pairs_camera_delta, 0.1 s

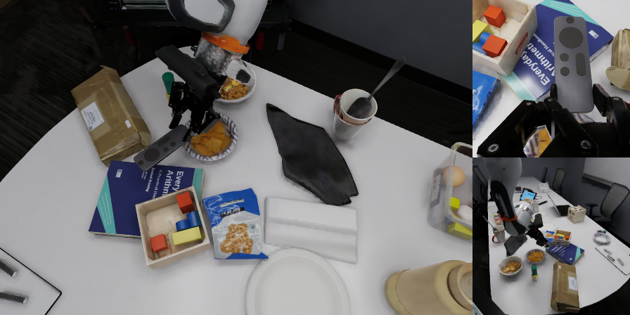R -128 -60 696, -47 75 46, -69 -64 34, 46. Camera 732, -1 -45 -89

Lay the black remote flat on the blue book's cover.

position x=-35 y=+33 z=-12 rotation rx=+1.2 ry=+0.0 rz=-1.9 grip=-40
